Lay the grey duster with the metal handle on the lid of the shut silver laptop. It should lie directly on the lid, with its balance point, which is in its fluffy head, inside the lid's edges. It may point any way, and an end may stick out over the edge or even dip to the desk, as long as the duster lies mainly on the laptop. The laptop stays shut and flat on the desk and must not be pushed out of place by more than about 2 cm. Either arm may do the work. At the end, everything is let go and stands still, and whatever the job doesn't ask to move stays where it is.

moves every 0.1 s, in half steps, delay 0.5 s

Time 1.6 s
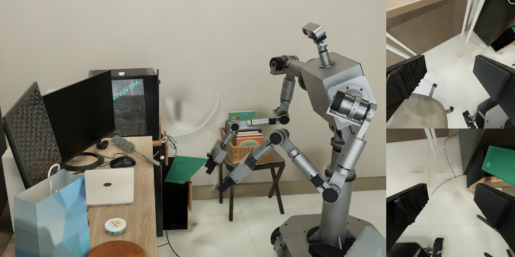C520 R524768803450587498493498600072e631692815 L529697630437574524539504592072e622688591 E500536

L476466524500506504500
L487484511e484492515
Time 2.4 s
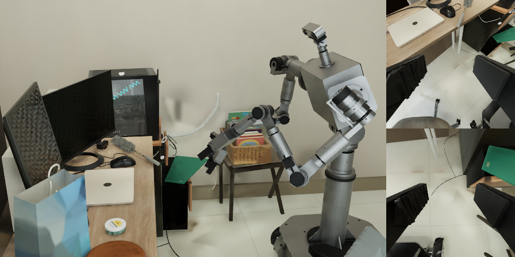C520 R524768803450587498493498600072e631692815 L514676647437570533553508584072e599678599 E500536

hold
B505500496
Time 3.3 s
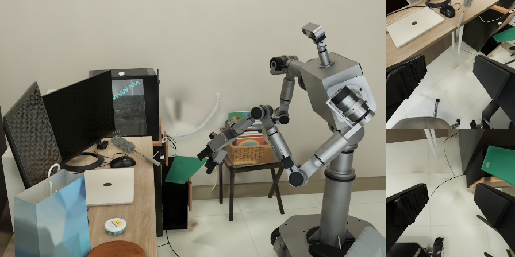C520 R523768805450587498494498600072e631692815 L512676648437570534554508584072e597678600 E500536

B518498483
B518498483
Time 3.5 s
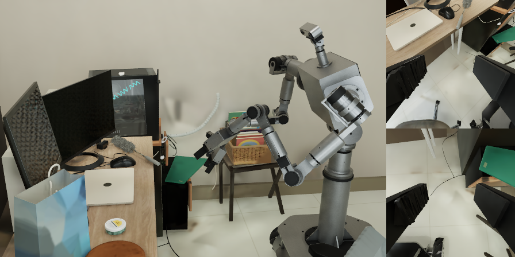C520 R522768806450587499495498600072e630692816 L510676650438570534555508583072e594678601 E500536

B518498483
B519498483
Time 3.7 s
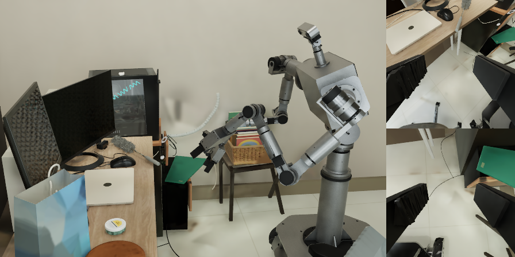C520 R521768809450587500496498600072e629692816 L506676653438570535556508582072e589678603 E500536

B519498484
B519498484
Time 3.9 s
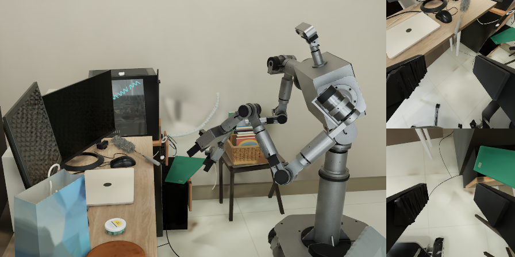C520 R521768812450587501498498600072e629692817 L503676656439570536558508581072e585678604 E500536

B518498484
B518498483
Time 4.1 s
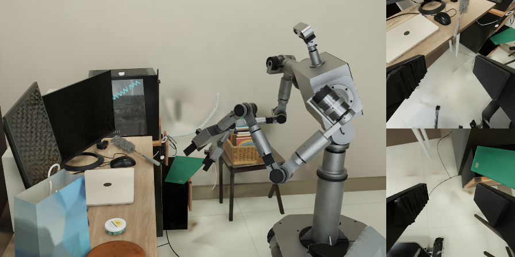C520 R520768814450587501500498600072e628692818 L500676659439570537559508580072e581678606 E500536

B518498483
B518498483
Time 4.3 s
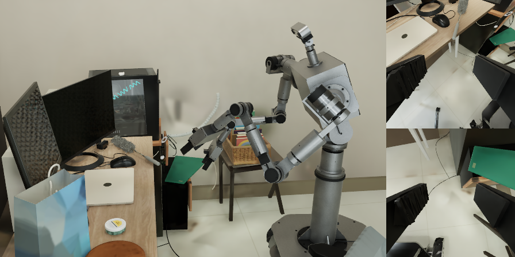C520 R519768818450587503502498600072e627692820 L495676663440570539561508579072e576678608 E500536

B519499483
B519499483
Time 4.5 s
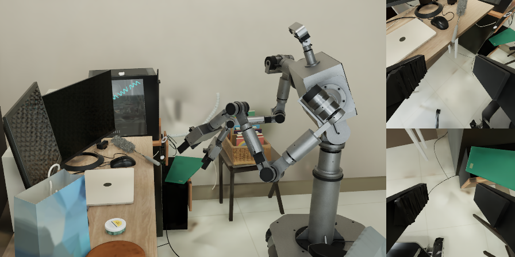C520 R518768820450587503503498600072e626692820 L492676666441570540562508578072e572678610 E500536

B519499484
B518498484
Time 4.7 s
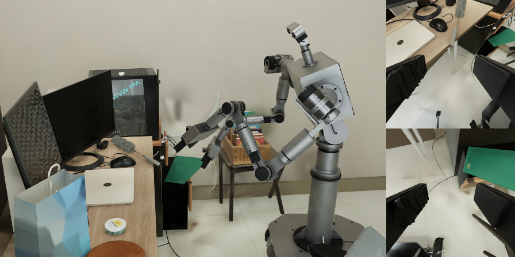C520 R517768823450587504505498600072e626692821 L489676669441570541563508577072e567678612 E500536

B518498483
B518498483
